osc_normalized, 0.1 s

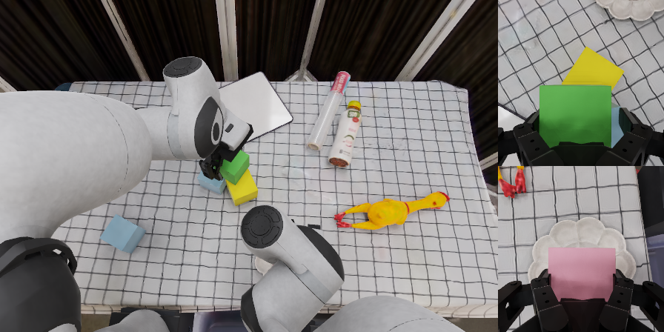R 227 -105 75, -1 -28 -96, -100 7 -1, 59. L 441 68 118, -14 -21 -97, -87 49 3, 85. Camera 147 3 839, 37 2 -93, 7 -100 1

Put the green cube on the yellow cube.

[0.000, 0.000, 0.000, 0.000, 0.000, 0.000, 0.39, 0.000, -0.002, 0.001, 0.001, -0.004, -0.002, -0.91]
